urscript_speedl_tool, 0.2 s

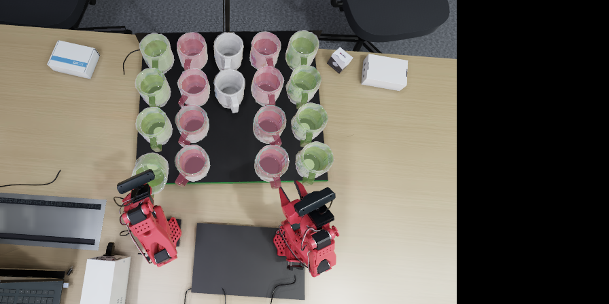R 148 730 98, -32 60 73, -92 -1 -40, 36. L -244 801 106, -24 84 48, 67 -21 71, 4. Camera 919, 0 97 25, 100 0 0

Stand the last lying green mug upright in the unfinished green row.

speedl(in_tool([0.000, 0.000, 0.000, 0.00, 0.00, 0.00]), a=5) # right
rq_move(175) # right
speedl(in_tool([0.005, -0.001, 0.019, 0.26, -0.61, 0.01]), a=5) # left
rq_move(255) # left
